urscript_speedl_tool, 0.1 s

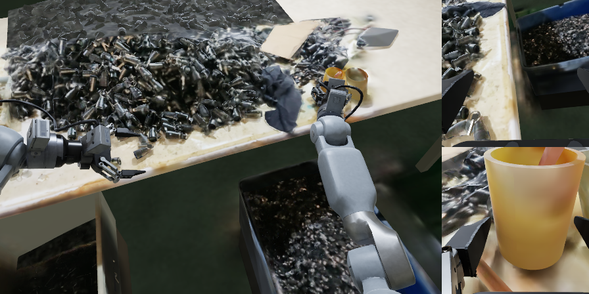R 378 742 833, 28 26 92, 96 -2 -28, 80. L -190 624 461, 82 47 32, 23 23 -95, 98. Camera 768, 0 79 61, 100 0 0

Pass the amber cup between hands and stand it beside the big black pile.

speedl(in_tool([-0.005, 0.002, 0.008, 0.00, 0.00, 0.00]), a=5) # right
rq_move(56) # right
speedl(in_tool([0.000, 0.000, 0.000, 0.00, 0.00, 0.00]), a=5) # left
rq_move(0) # left
